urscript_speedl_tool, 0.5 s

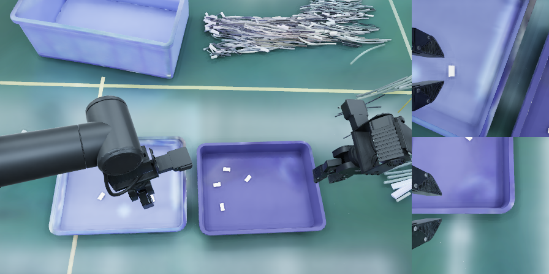R 349 773 245, -13 99 0, 99 13 4, 36. L -125 820 206, 0 100 1, 37 1 -93, 37. Camera 872, 4 91 42, 100 -4 0

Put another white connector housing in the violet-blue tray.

speedl(in_tool([0.000, 0.000, 0.000, 0.00, 0.00, 0.00]), a=5) # right
rq_move(170) # right
speedl(in_tool([0.017, 0.001, 0.058, -0.01, 0.00, -0.02]), a=5) # left
rq_move(176) # left
